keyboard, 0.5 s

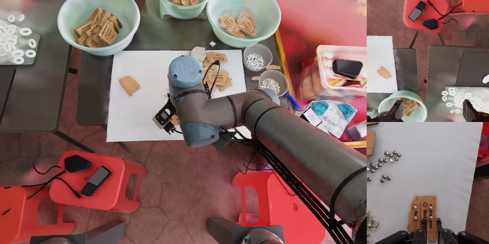R 22 721 257, 0 100 0, 19 0 -98, 15. L -423 350 182, -4 89 45, -100 -1 -6, 87. Camera 768, 4 95 32, 100 -4 0

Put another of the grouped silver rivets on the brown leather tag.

R> d13 w6 e3 x1
